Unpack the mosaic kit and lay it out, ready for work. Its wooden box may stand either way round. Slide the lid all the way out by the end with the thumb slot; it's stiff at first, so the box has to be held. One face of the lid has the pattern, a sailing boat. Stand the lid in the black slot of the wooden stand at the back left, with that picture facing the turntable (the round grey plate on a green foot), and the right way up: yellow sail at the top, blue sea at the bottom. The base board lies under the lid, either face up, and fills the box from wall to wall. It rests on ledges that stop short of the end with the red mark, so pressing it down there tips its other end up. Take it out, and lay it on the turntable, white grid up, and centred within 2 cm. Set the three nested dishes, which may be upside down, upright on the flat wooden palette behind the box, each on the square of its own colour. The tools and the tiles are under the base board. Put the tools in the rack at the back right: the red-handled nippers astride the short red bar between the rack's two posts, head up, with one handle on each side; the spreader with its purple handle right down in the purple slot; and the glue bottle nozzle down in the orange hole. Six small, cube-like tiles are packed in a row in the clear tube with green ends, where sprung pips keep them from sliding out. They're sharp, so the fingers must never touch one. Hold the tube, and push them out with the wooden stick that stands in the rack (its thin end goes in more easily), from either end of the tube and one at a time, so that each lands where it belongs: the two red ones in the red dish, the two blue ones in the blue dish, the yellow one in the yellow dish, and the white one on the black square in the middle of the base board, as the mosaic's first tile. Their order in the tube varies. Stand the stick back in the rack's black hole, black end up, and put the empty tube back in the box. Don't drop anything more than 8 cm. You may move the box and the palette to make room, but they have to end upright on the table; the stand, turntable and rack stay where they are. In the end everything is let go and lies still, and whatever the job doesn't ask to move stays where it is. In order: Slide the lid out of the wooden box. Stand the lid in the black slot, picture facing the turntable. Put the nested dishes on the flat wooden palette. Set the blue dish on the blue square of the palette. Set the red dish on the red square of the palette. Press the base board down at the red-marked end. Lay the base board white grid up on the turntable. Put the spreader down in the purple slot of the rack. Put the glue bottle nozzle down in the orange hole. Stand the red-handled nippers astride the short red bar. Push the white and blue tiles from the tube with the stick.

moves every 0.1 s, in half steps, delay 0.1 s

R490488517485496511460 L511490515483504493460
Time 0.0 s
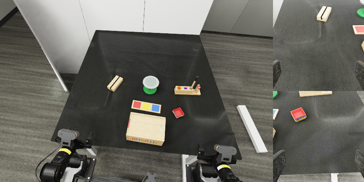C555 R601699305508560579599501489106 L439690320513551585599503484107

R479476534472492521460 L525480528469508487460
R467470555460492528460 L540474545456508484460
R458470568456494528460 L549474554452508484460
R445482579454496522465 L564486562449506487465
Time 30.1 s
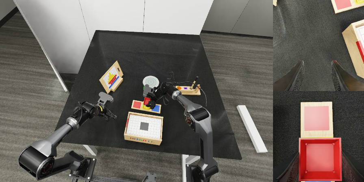C555 R530730391456589512521497598058 L467705355522588542589499455039

R585510486500502500490
R559564461492490497490
R530588453488486497490
R505580469492488499490
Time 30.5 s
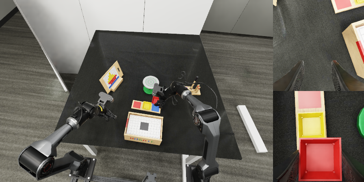C555 R542733387458590510520499598058 L467705355522588542589499455039

R497572486496494500490
R498560496
R500548500
R500532500
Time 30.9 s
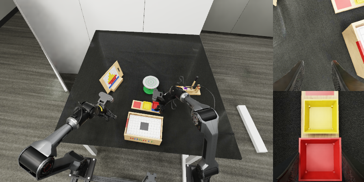C555 R542742385458590507517500599058 L467705355522588542589499455039

R500520500
R498516498
R500514498
R500514498
R500514498
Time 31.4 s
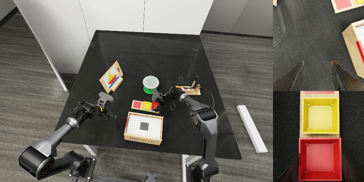C555 R542743386458590508517500599058 L467705355522588542589499455039

R500512498
R500508498
R500504500
hold
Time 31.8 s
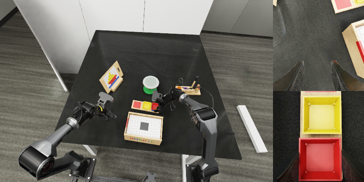C555 R541744385457590507517500599058 L467705355522588542589499455039

hold
hold
R500500500500500500514
R502500500500500500511
R500500500500500500509
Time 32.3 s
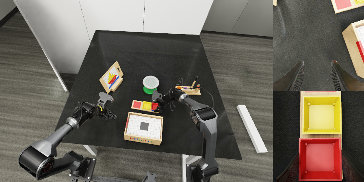C555 R541744385457590507517500599068 L467705355522588542589499455039

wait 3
R498492500
R498484498
R500486498
R500486500
R500486502
R500486502
R500486502
R500486502
R500488502
R500492502
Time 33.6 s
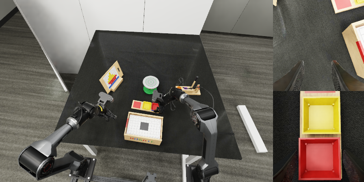C555 R541743386457590507518500598068 L467705355522588542589499455039

hold
hold
hold
hold
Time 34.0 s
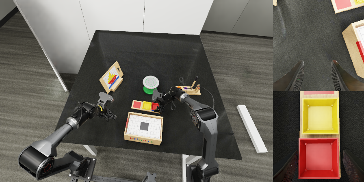C555 R542743386457590507517500598068 L467705355522588542589499455039

hold
R500500500500500500460
R500500500500500500460
R500500500500500500460
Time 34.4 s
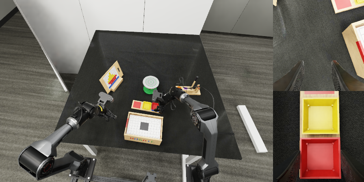C555 R542743386457590507517500598058 L467705355522588542589499455039

R500500500500500500460
R500500500502500500460
hold
hold
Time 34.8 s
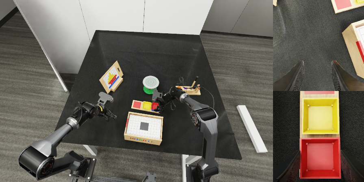C555 R542743386457590508517500598058 L467705355522588542589499455039

R500490496
R500480496
R490464499502496500490
R480454504502492502490
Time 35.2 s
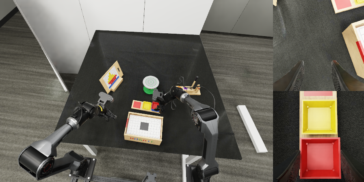C555 R542740386457590509517499598058 L467705355522588542589499455039

R443440515510482503490
R410432522518472504490
R381436521520468504490
R367448514516470505490
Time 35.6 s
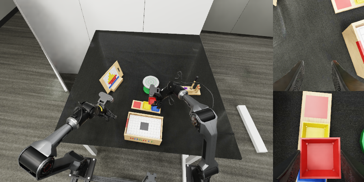C555 R532729390454588512507491599058 L467705355522588542589499455039

R372494506500490500490
R380534501486512497490
R421574497475530494490
R460596498471538495490
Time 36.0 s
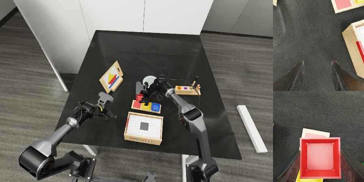C555 R510729392454588510505491599058 L467705355522588542589499455039

R486590499480528496490
R495574507490516499490
R497552508498506500490
R497542506
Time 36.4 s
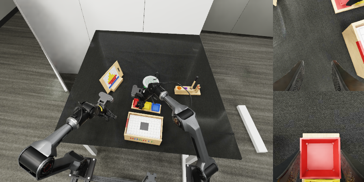C555 R509740391457590507517500599058 L467705355522588542589499455039

R498530502
R498520502
R498514502
R498512502
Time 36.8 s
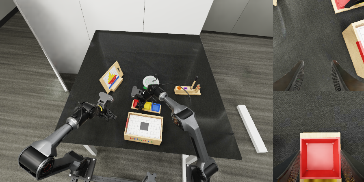C555 R509743391458590507518500598058 L467705355522588542589499455039

R498512502
R498512502
R498510500
R500506500
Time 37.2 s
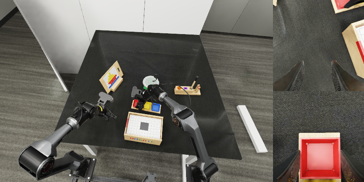C555 R509744392458590508517500598058 L467705355522588542589499455039

hold
hold
hold
R500500500500500500514 L524510500488496501461
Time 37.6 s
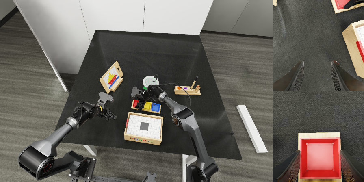C555 R509745392457590508518500598058 L467705355522588542589499455039

R500500498500500500512 L548520500478490500461
R502476498500502500510 L576536493466482501477
R504452496498504502500 L591548488460474504500
R514420479489518511500 L596558477461470510500
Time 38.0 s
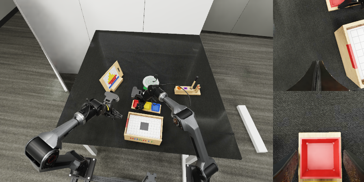C555 R509744392457590507518500598069 L476709354520592533592494460000

R527394465482532518500 L596562471461468514500
R539380446472546527500 L581558468469472517500
R549378437465556531500 L569552468476474518500
R554384427463562535500 L550542471481480516500
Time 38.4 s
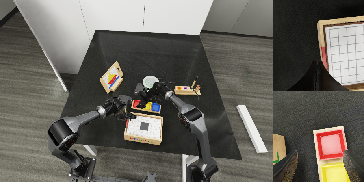C555 R514726383449586506537516591069 L494719349509598515597495478000

R557390422463564535500 L538536474487482515500
R557402417463564535500 L519522484491490511500
R556410413461562536500 L505512493495494507500
R558426406461562536500 L496506498496498504500
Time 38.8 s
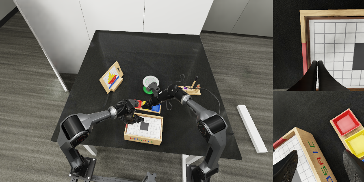C555 R523712371437577509559540570069 L499723347504599511599498484000

R558436404461562536500 L496504498
R555452403459560536500 L496504500
R555464401459560536500 L496504498
R551480403461558534500 L496504500
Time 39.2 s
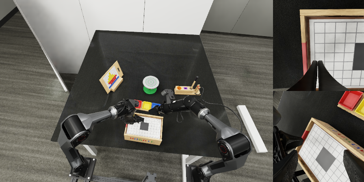C555 R535701352427566518568567530069 L499723346503599511599499485000

R550492407461556534500 L498504500
R539500426468548529500
R531504441474540524500
R517500468485524515500
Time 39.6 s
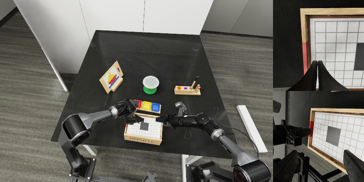C555 R541701338424559526561579501069 L499723346502599510599500485000

R509498485493512509500
R502494498
R500494498
R500496498
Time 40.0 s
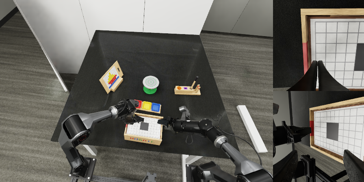C555 R543702336423557530557581492069 L499723346502599510599500485000

R500496498
hold
hold
hold
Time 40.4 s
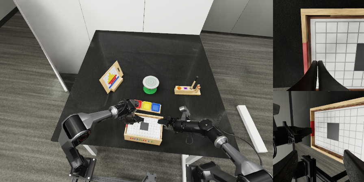C555 R543701336423556530557582492069 L499723346502599510599500485000

hold
L498514500
L498530500
L498536498
L498536500
L500528500
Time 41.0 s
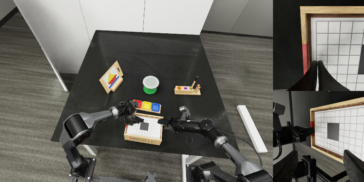C555 R543701336423556530557582492069 L498728346501600509599500485000

L500522502
L500520500
L500520500
L498518500
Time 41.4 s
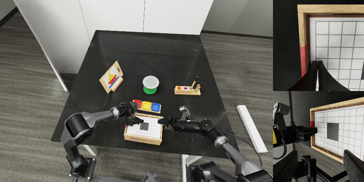C555 R543701336423556530557582492069 L498730346501600509599500486000

L498514500
L500514500
L500512500
L500512500
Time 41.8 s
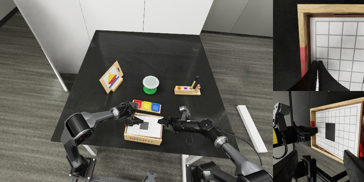C555 R543701336423556530557582492069 L498730346502600509599500486000

L500512500
L500512500
L500508500
hold
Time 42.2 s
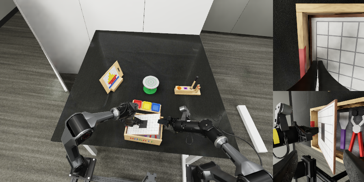C555 R543701336423556530557582492069 L498731346502600510599500485000

hold
hold
hold
R491516507500500502465
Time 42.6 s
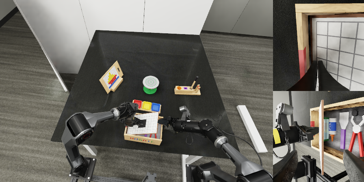C555 R543701336423556530557582492069 L498732346502600510599500485000

R481534512500502504465
R469540517502500504478
R461540518502500502495
R457532516
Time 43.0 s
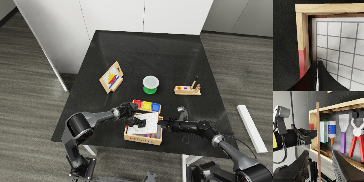C555 R540706338422554532555583491034 L498732346502600510599500485000

R457530514
R471522509
R484514503
R492506501
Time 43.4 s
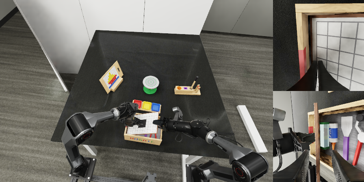C555 R535709340423554533554583491034 L498732346502600510599500485000

R494504499
R494504497
R494504497
R494502499
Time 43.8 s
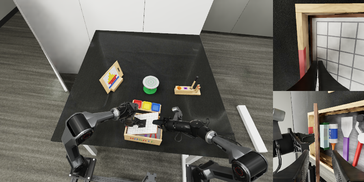C555 R535710340423554532555583491034 L498732346502600510599500485000

hold
hold
hold
hold
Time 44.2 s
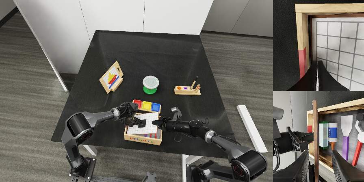C555 R534710340422555532555583492034 L498732346502600510599500485000

hold
hold
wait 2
R500500500500498500466
R502500500500498500466
